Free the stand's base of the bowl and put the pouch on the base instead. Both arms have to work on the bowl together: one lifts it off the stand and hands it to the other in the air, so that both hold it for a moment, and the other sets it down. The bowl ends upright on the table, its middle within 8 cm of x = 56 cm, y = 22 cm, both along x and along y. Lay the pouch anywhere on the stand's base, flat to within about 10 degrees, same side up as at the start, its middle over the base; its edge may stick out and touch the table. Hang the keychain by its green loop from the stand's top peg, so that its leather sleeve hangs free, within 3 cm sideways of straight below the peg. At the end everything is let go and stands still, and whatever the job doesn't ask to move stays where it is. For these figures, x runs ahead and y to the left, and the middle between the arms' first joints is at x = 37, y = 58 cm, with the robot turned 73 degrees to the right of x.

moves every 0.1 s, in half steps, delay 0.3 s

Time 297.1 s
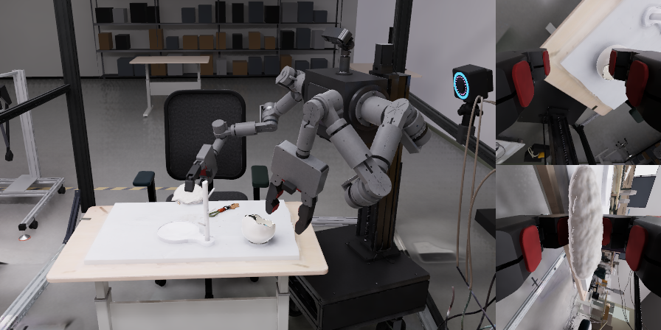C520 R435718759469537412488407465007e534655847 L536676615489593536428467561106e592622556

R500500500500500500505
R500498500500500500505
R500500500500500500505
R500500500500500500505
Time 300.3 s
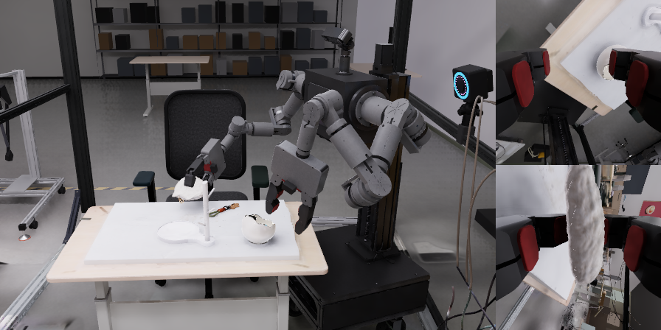C520 R439701731456534417485406470013e553661846 L536676615489593536428467561106e592622556

R514490407497512501500
R514488407497514503505e555528386
R515488405495514502505
R514492407497512501500
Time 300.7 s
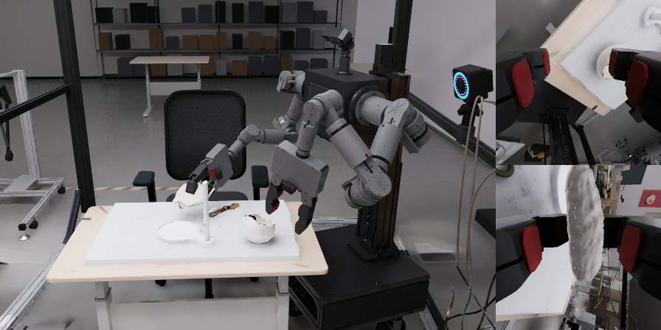C520 R443699712448531421484405473008e561668831 L536676615489593536428467561106e592622556

R506498424500510500505
R499508442501506498505
R493518453503504497505
R483526464506502496505
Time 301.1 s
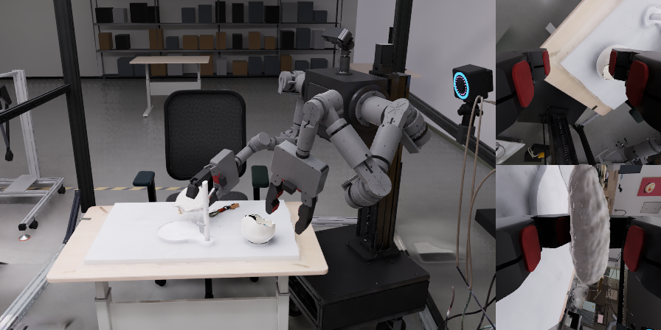C520 R446697693440529425483404477005e571672808 L536676615489593536428467561106e592622556

R481528470506500496505
R480532474506500496500
R488528485504500495505
R496518494501500498505
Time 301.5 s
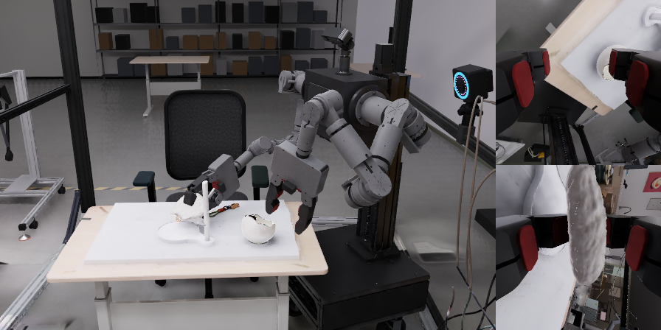C520 R443701684439533428480405474010e572670795 L536676615489593536428467561106e592622556

R499516497
R498514499500502500505
R500510500500500500505
hold
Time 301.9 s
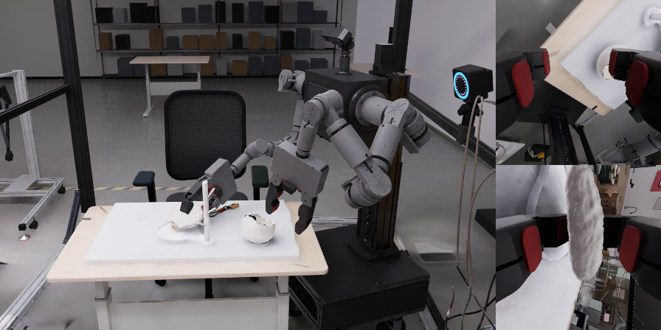C520 R441706681440535428477407473008e569670791 L536676615489593536428467561106e592622556

hold
R500500500500500500505
R500498500500500500505
hold
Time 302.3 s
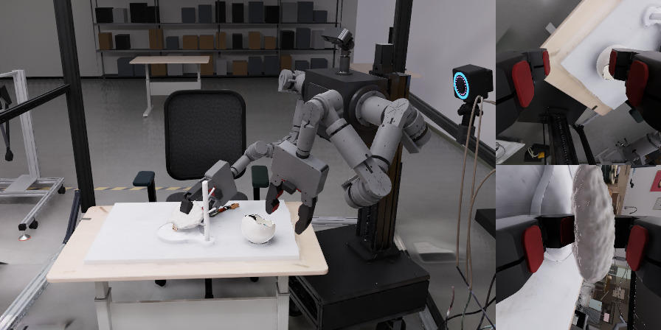C520 R441708681440535428478406473003e568670792 L536676615489593536428467561106e592622556

R500500500500500500505
R500500500500500500505
hold
R500500500500500500505
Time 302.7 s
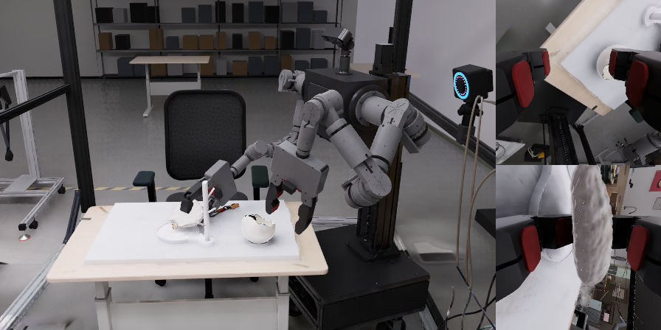C520 R441707681440535428478406473011e568670792 L536676615489593536428467561106e592622556

R500500500500500500505
R500502500500500500505
hold
R500498500500500500505
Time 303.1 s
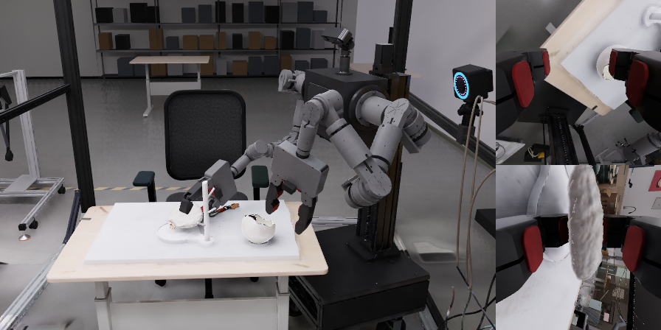C520 R441707681440535428478406473015e568670792 L536676615489593536428467561106e592622556

hold
hold
R500500500500500500505
R500500500500500500505
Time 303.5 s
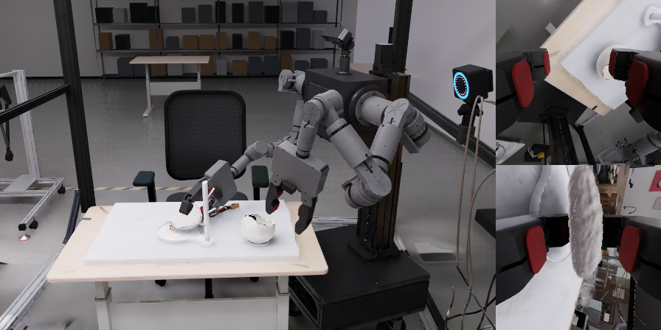C520 R441707681440535428478406473013e568670792 L536676615489593536428467561106e592622556

hold
R500500500500500500505
R500500500500500500505
R500498500500500500505
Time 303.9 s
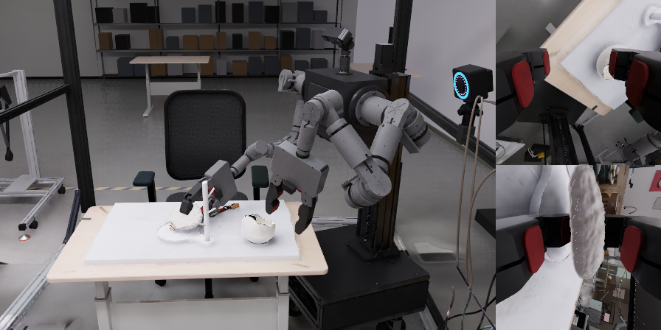C520 R441707681440535428477406473009e568670792 L536676615489593536428467561106e592622556

hold
R500500500500500500505
R500502500500500500505
hold
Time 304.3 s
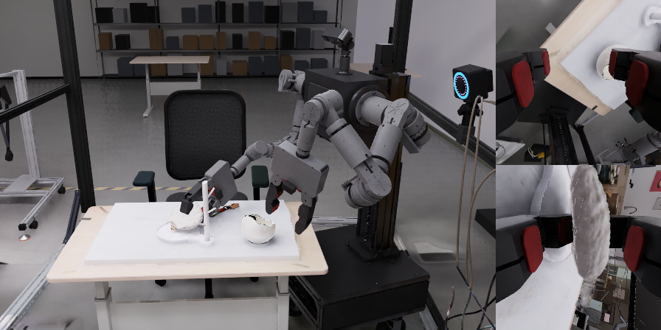C520 R441707681440535428477406473004e568670792 L536676615489593536428467561106e592622556

R500498500500500500505
R500500500500500500505
hold
R500498500500500500505
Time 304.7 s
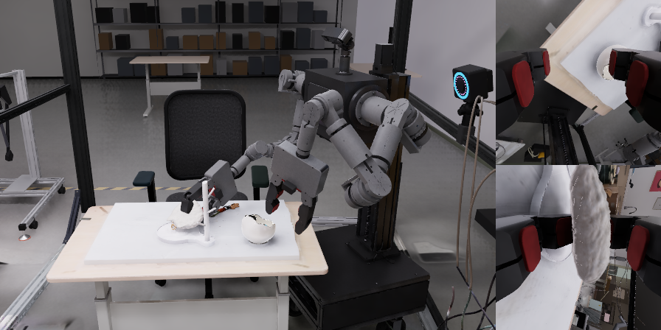C520 R441707681440535428478406473010e568670792 L536676615489593536428467561106e592622556

R500498500500500500505
hold
hold
R500500500500500500505
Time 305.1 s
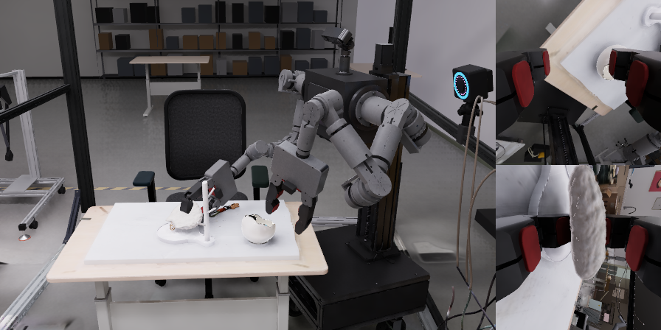C520 R441707681440535428478406473013e568670792 L536676615489593536428467561106e592622556

R500500500500500500505
hold
R500500500500500500505
R500500500500500500505
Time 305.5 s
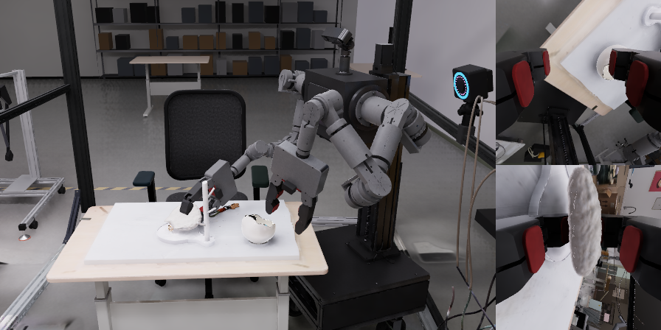C520 R441707681440535428478406473016e568670791 L536676615489593536428467561106e592622556

hold
hold
R500502500500500500505
R500500500500500500505
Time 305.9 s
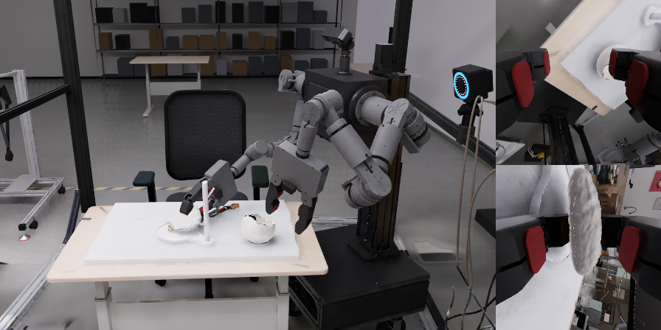C520 R441707681440535428477406473014e568670791 L536676615489593536428467561106e592622556

hold
hold
R500500500500500500505
R500500500500500500505
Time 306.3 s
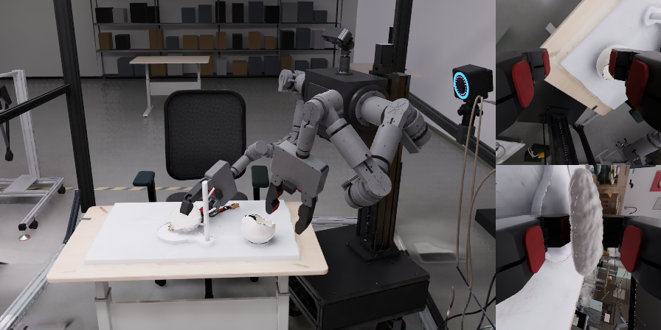C520 R441708681440535428477406473010e568670792 L536676615489593536428467561106e592622556

hold
R498500499500500500505
R500500500500500500505
R500502500500500500505
